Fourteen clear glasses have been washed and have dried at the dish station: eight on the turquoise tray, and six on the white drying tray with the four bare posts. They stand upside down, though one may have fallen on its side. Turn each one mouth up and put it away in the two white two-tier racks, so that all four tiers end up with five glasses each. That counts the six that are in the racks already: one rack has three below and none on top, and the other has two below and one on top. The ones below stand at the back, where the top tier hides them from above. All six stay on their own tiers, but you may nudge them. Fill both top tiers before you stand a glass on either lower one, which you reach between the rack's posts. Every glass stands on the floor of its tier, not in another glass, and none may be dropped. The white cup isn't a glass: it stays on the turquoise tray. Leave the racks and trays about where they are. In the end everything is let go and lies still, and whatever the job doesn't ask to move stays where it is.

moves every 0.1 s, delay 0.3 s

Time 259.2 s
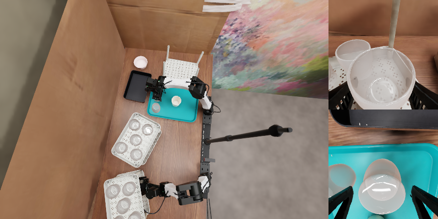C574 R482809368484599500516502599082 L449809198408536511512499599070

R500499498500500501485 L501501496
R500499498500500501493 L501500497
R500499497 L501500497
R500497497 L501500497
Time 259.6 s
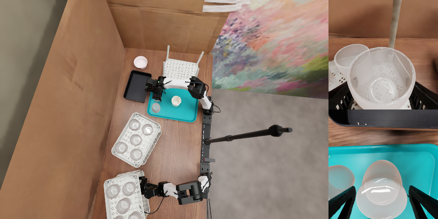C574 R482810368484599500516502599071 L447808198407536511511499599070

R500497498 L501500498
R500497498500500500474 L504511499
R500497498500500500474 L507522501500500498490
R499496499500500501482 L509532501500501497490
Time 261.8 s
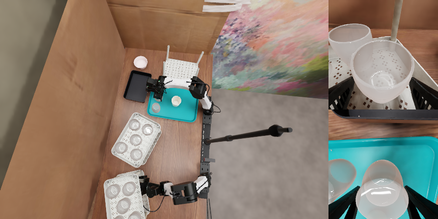C574 R485806367486599500516503599060 L450817197408537510510498599081

R511464499491506516490 L539479506514501493510
R513475496492506512490 L530480506513501495506
R513479490490505512490 L525477514515502496500
R510482484489504514490 L527482524517503493500
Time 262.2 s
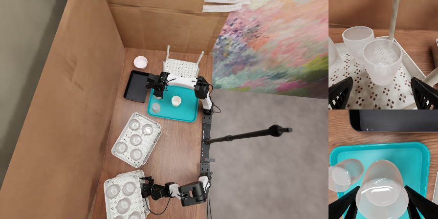C574 R485793367478598498518506598060 L460812196409540512511496599087

R510485485490503512490 L525485524516503494500
R509480481490503514490 L524480527517502495500
R508479477489503517490 L527482533519503492500
R508484480489503513490 L524485529516503493500
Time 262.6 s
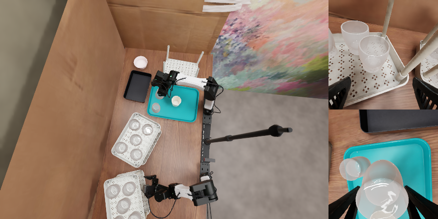C574 R492787365466594492522516596060 L468806200412544518511481598090

R507484475488502513490 L522481530516502494500
R505485470487501514490 L524483532517502492500
R506487470488500512490 L522483530516502493500
R505486469488499512490 L518477529515501495500
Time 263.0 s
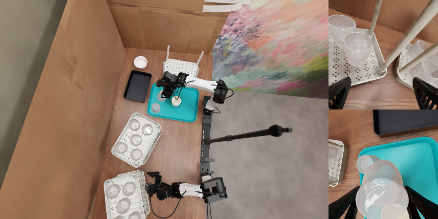C574 R496781359452587488522526594060 L474800207416547527510465593090

R503487467488497513490 L516474530515501494500
R505488463487496512490 L515466532515501495500
R503490472489497508490 L507469521511500499500
R502490471489497508490 L509468521511500499500
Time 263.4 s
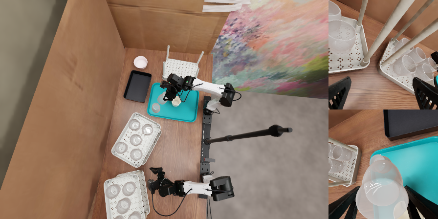C574 R500778353440578482521536591060 L480795217421550536508451587090

R503491469488496510490 L516474526513501495500
R506490464487495511490 L521471532514502494500
R508489462486495510490 L521465532515502494500
R507489461485494510490 L521465531515501493500
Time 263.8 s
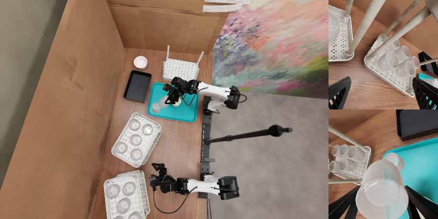C574 R502776345432569476515545588060 L484788225425551542505441581090

R508490462485494509490 L522465531515501493500
R509491462484493508490 L524466530515501493500
R509490462484493507490 L525466529514500492500
R509490462485492507490 L525466528514500491500
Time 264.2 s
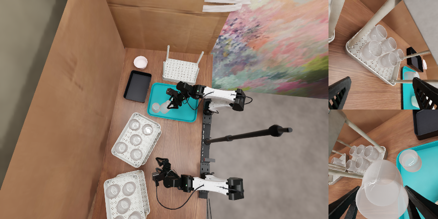C574 R506774335425557467506555583060 L492781235431552551500431572090

R506493473488494504490 L516473518511499495500
R506493474489494503490 L516474515510499495500
R506492472488494505490 L522475517510500492500
R508490467487492506490 L527468522512502492500
